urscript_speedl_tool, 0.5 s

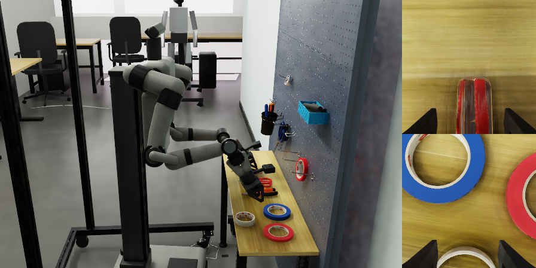R 233 796 1450, 49 87 10, 19 1 -98, 41. L 277 876 1897, 70 72 -1, -1 -2 -100, 45. Base. Camera 907, 0 34 94, 100 0 0

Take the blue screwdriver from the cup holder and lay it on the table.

speedl(in_tool([0.000, 0.000, 0.000, 0.00, 0.00, 0.00]), a=5) # right
rq_move(135) # right
speedl(in_tool([0.102, -0.103, -0.140, -0.19, 0.65, -0.11]), a=5) # left
rq_move(126) # left
set_base([0.000, 0.000, 0.000])
